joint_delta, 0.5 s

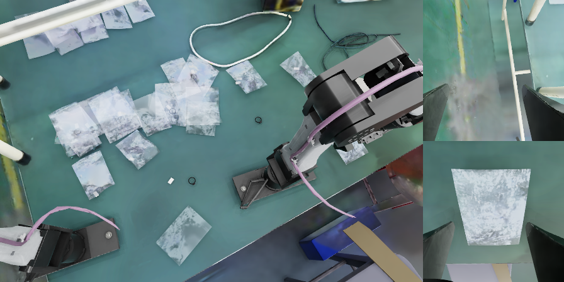R joints -88 87 49 -53 -19 -95, 34 -494 38, 33 4 -94, 12 -99 0, 87. L joints 60 94 106 -64 46 44, 276 534 320, 84 2 -54, 1 -100 -2, 87. Camera -113 -37 709, 36 -14 -92, -33 -94 1

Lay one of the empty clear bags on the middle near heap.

R503519489528497497500
